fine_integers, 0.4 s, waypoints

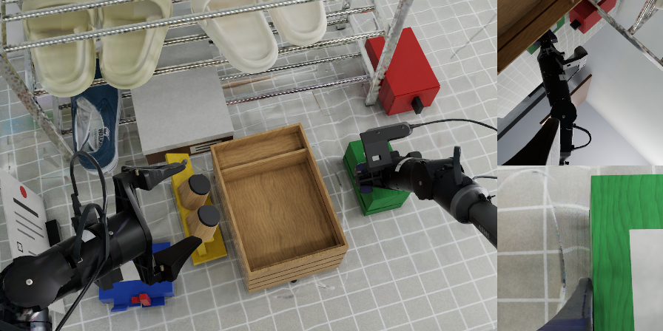R 405 -259 60, 50 7 -86, 4 -100 -6, 76. L 296 107 338, 44 -80 -42, 71 2 71, 99. Camera 19 79 997, 43 -10 -90, -22 -98 0
40529,-25922,6032,-29709,-398,-7955,7571,29614,10695,33792,16649,11128,-1151,9923

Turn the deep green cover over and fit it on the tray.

40236,-25580,5481,-30100,-827,-8705,6474,29632,10680,33781,16651,11127,-1153,9956
